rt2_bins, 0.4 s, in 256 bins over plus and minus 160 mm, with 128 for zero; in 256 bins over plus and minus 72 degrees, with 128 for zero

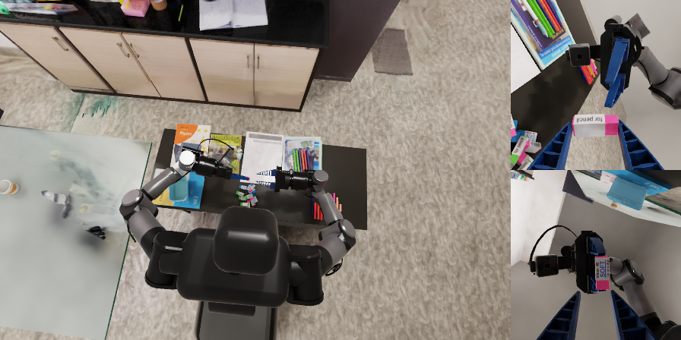R 354 -45 214, 0 100 0, -92 0 -38, 31. L 348 18 206, -6 -95 -31, -36 -27 90, 44. Camera 63 -47 1266, 30 2 -95, 10 -100 1

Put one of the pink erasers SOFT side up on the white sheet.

0 128 128 128 128 128 128 177 130 128 132 124 127 128 172
